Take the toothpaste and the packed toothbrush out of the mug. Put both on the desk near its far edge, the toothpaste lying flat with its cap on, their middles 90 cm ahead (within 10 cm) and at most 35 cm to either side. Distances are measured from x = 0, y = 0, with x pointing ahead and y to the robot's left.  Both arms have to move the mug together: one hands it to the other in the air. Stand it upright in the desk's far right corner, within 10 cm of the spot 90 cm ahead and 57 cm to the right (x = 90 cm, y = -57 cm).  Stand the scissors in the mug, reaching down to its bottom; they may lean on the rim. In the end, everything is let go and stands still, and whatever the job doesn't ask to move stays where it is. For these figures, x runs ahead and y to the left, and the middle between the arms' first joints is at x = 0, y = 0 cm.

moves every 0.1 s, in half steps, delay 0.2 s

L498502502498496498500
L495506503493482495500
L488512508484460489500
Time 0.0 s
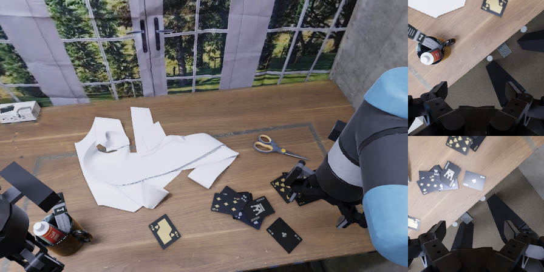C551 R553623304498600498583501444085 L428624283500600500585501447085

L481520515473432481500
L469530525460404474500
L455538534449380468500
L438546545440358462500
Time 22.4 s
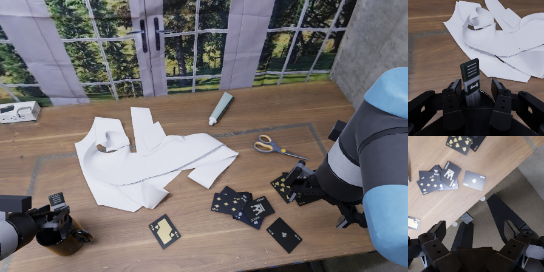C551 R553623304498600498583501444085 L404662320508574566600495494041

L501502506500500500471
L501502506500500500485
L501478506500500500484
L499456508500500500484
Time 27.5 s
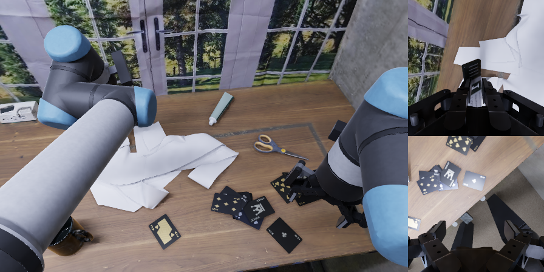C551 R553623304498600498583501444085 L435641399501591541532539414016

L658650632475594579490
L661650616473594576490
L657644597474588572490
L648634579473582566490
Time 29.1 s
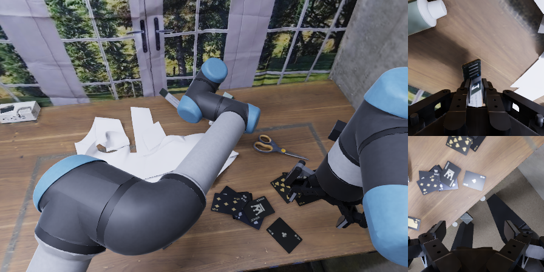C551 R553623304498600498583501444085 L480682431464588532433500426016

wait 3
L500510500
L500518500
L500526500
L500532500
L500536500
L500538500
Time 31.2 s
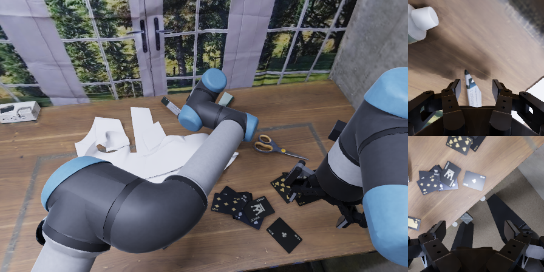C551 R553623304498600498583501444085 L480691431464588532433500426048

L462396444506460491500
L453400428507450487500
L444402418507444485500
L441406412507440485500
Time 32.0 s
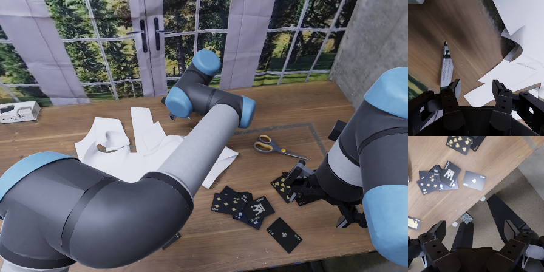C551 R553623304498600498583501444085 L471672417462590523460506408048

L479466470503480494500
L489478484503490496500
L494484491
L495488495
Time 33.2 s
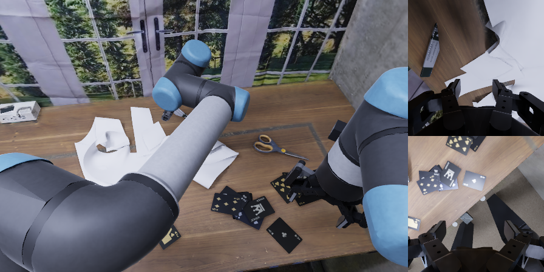C551 R553623304498600498583501444085 L466664410462591517477509403048

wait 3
L494500499500498498500
L475500491503492494500
L448500482506482489500
L414500470510470481500
L381500453515456472500
L348498433521444465500
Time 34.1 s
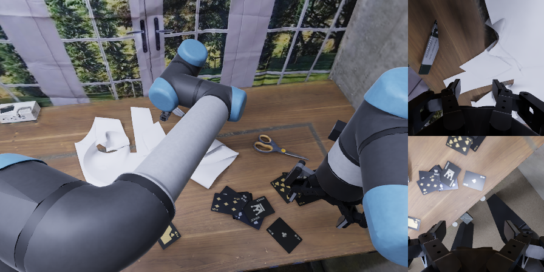C551 R553623304498600498583501444085 L463664409464591517481511402048

L324498410524432458500
L304496386527424452500
L293496359530416447500
L339496384524434458500
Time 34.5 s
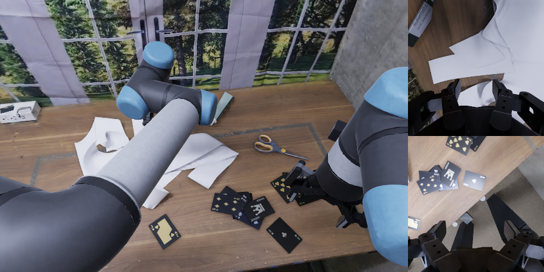C551 R553623304498600498583501444085 L447663402472594518504520402048

L339496364527430456500
L339496341529428453500
L332496310532420447500
L369498341526436458500
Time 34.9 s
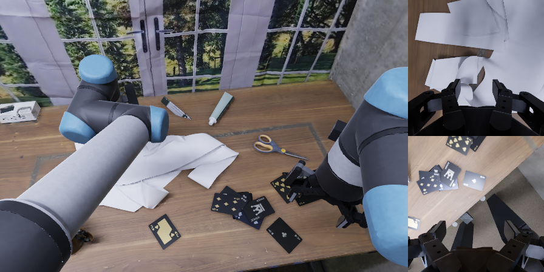C551 R553623304498600498583501444085 L425663386485596522538526411048

L375496322527434456500
L386496305527432454500
L391498280530428451500
L402498264530426447500
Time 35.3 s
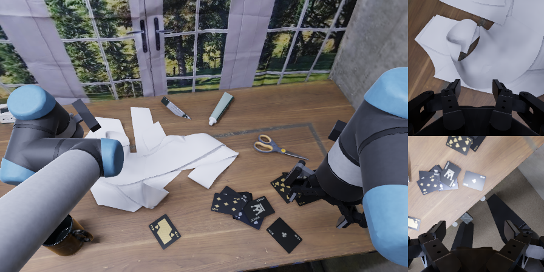C551 R553623304498600498583501444085 L407662366496595531567526430048

L431500314524444460500
L447500317524446460500
L462500324523450464500
L470500323523452464500
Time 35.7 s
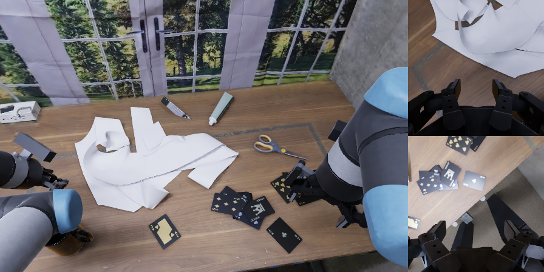C551 R553623304498600498583501444085 L395662340504591542588517455048

L481502333520456467500
L488502357518464471500
L494502393512474478500
L497502432509484485500
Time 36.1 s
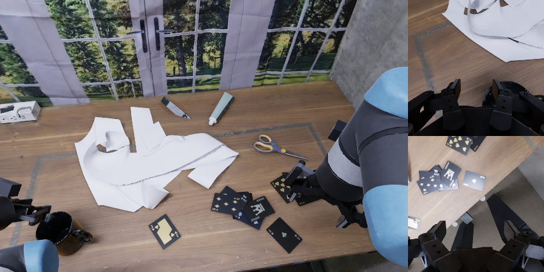C551 R553623304498600498583501444085 L391661320508585552597507475048

L499502461505490493500
L499502482503496496500
L500502492
L501502496
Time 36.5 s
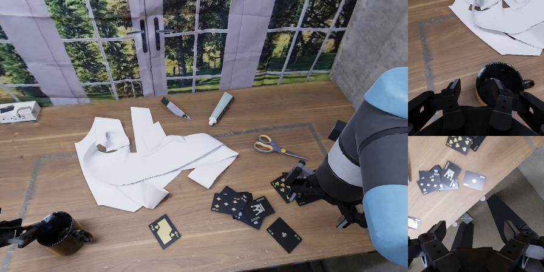C551 R553623304498600498583501444085 L390661310509582556599500484048

hold
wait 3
L501510496498498500495
L503518493498496500495
L503526496500496500494
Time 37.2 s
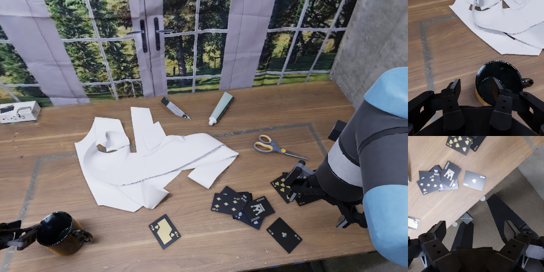C551 R553623304498600498583501444085 L390661309509582557599500484048

L504532501
L504534509
L504536513
L505536517
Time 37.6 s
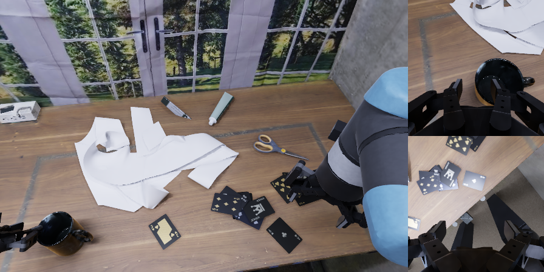C551 R553623304498600498583501444085 L390664309508582557599500486043

L504536521
L504536521
L504536523
L504534523498500500495
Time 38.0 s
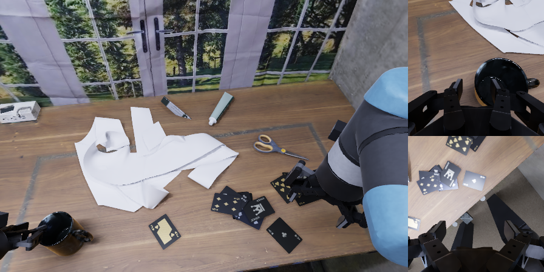C551 R553623304498600498583501444085 L391667310508582557599500486042

L504532523498500500495
L503526519498500500482
L503522517500500500482
L502516513500500500460
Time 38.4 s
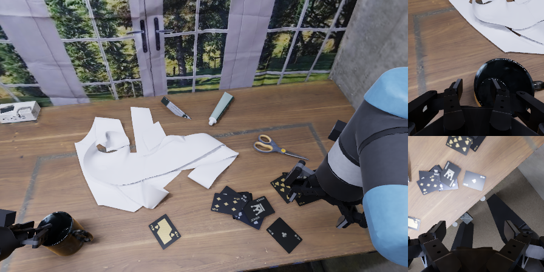C551 R553623304498600498583501444085 L391671312508582557599500486041

L500510510500500500463
L500508508500500500469
L500506508500500500476
L501504506500500502483
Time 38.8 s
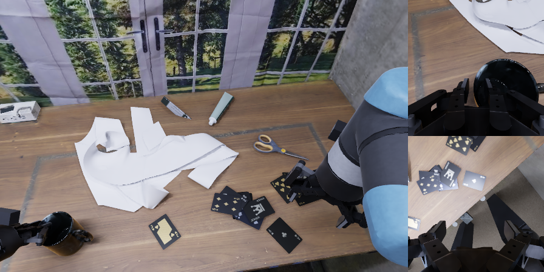C551 R553623304498600498583501444085 L391673314508582557599500486021

L501504506500500502491
L503484505498500500491
L505462505498500500491
L525432517
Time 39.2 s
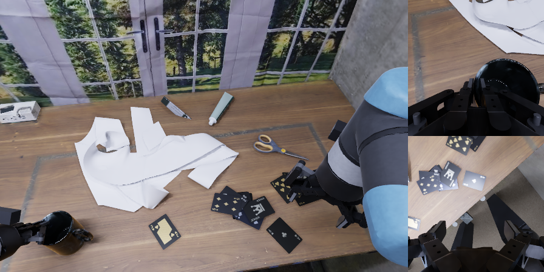C551 R553623304498600498583501444085 L391673314508582557599500486009

L545404531
L571382546
L589366558
L574392549
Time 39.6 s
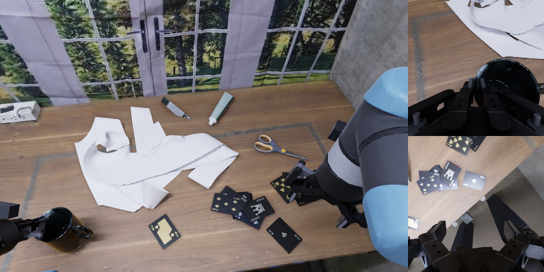C551 R553623304498600498583501444085 L394667315508582556599499486009

L554422537
L532452522
L518474514
L509486508
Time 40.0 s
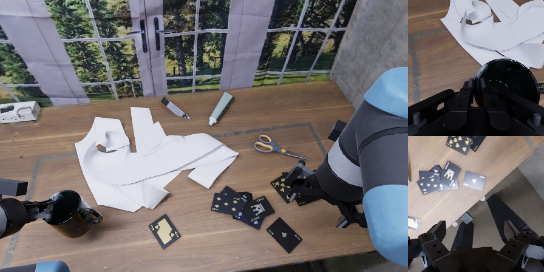C551 R553623304498600498583501444085 L403655321508582556599499486009

L505490507
L503494507
L501494506
L501494504
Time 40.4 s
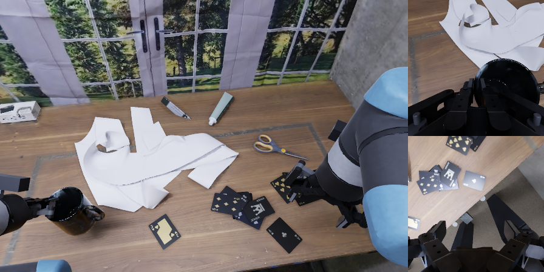C551 R553623304498600498583501444085 L404653322508582556599499486009

L514492525502504500491
L551484575502514500491
L611476645502528500491
L685472716502544500491
L668478688500540500491
L729482718500548500491
L681490660500538500491
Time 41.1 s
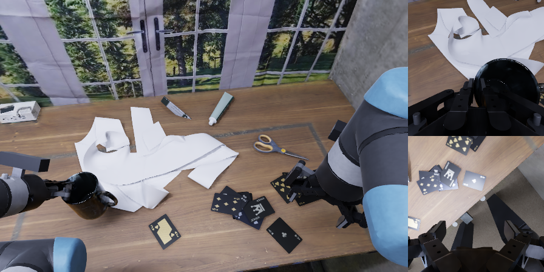C551 R553623304498600498583501444085 L414650335514582556597500477009

L737496677500544500491
L687500631500534500491
L732506642500540500491
L680506603500530500491
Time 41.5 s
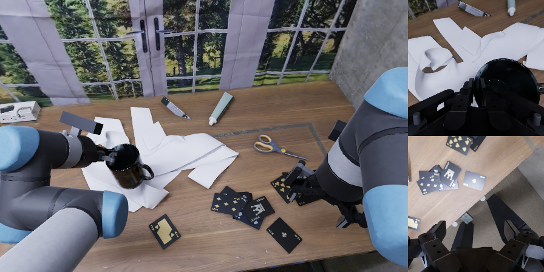C551 R553623304498600498583501444085 L438649358523582552592500460009

L701510601500532500491
L674512580500526500491
L634510558500520500491
L589508537500514500491
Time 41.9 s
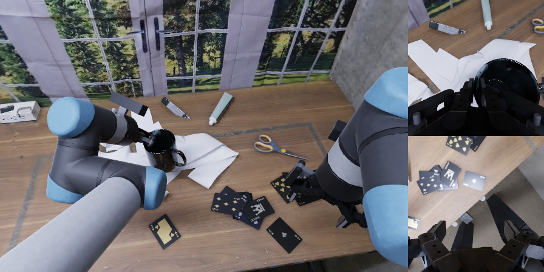C551 R553623304498600498583501444085 L462649372530582549585500448009

L551504520500508500491
L528502511
L515502507
L509502504
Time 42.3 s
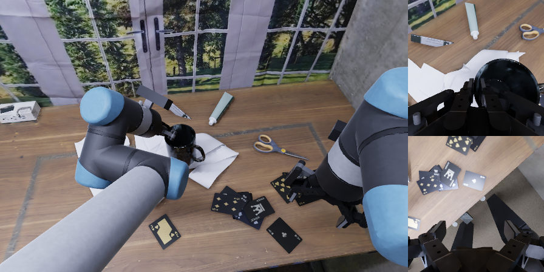C551 R553623304498600498583501444085 L474650377533582547582500442009

L507502503
L506502503
L506500503
L506500503
L506500503
L506500503
R497502506502498500500 L504500503
R492506519504490503500
R482512539509478506500
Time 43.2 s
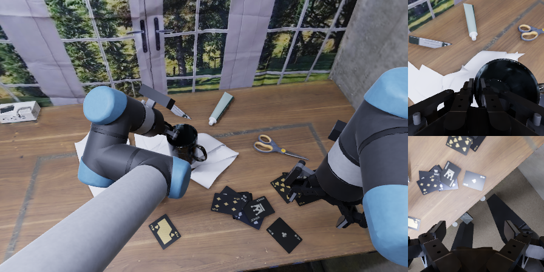C551 R553623304498600498583501444085 L475650377534582547581500442009

R470520563513462508500
R457528589520446512500
R442536611526432515500
R427544629532418516500
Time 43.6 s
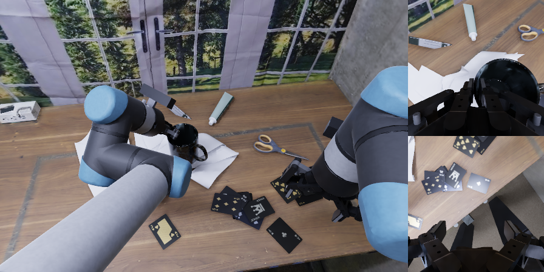C551 R551624308496600501587504451085 L475650378534582546581500442009

R412550640537408517500
R397554645544400516500
R385556645548394515500
R376556639552390514500
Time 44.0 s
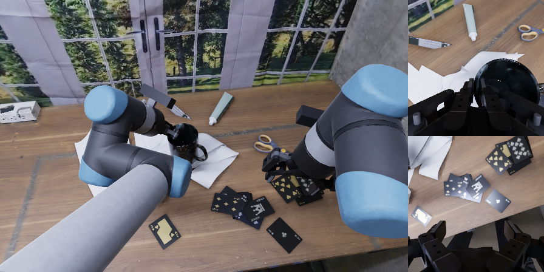C551 R543629323487599511597514482085 L475650378534582546581500442009

R370556630555388512500
R366554617555390510500
R367552601555396508500
R372548586554404506500
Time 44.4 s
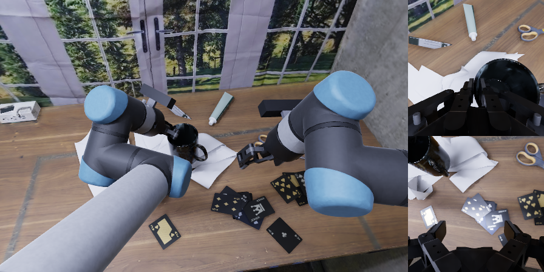C551 R529635340474594522594519529085 L475650378534582546581500442009

R381542569552414506500
R396536554546426503500
R415530539538440503500
R436522527528456501500
